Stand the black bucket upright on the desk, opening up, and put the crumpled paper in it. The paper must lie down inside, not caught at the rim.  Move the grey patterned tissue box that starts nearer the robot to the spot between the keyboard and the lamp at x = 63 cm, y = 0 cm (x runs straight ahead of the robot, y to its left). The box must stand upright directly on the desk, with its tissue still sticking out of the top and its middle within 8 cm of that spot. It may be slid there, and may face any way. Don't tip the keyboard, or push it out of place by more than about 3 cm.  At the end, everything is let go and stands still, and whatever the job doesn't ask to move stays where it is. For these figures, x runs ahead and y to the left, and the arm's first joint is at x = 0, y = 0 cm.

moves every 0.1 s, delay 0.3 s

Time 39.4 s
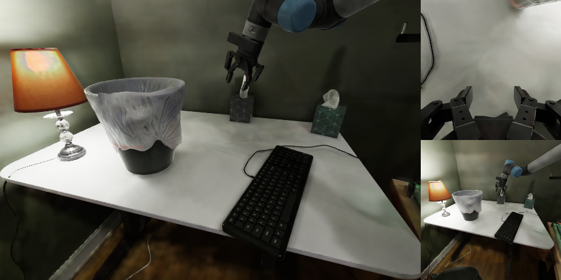C528 R531542435474594521426467559058

R620535497492528510500
R633539486491532513500
R608532486493527511500
R617536475492531513500
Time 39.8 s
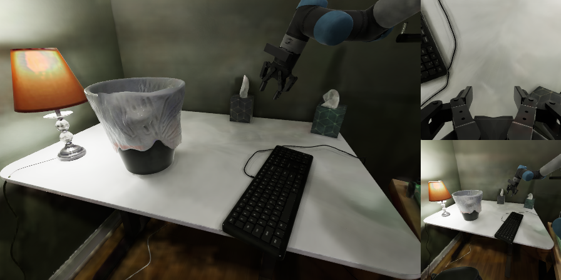C528 R561550438472594519444468577058

R617537464493534514500
R591529469494527512500
R592530460495530513500
R587530454496531514500
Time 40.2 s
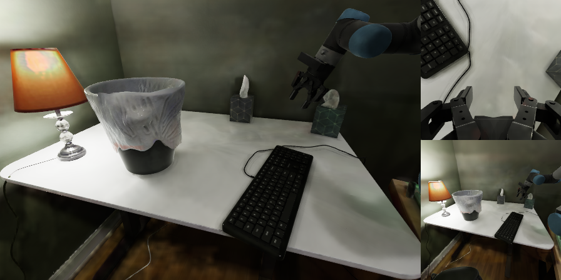C528 R590559434467592521469469590058

R585530448496533515500
R578530445497533515500
R566526447498531514500
R553522453499528513500
